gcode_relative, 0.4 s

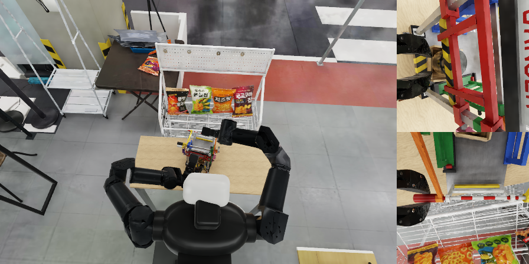R 592 -125 158, 44 -3 -90, 87 -21 44, 18. L 433 18 98, 66 -25 -71, -35 -94 1, 31. Camera -125 42 1408, 52 -1 -85, 2 -100 3

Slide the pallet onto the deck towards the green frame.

T1 G91 G1 X0.0 Y0.0 Z0.0 A0.0 B0.0 C0.0 S0.0
T2 G91 G1 X8.9 Y-1.8 Z0.8 A0.0 B0.0 C0.0 S29.4
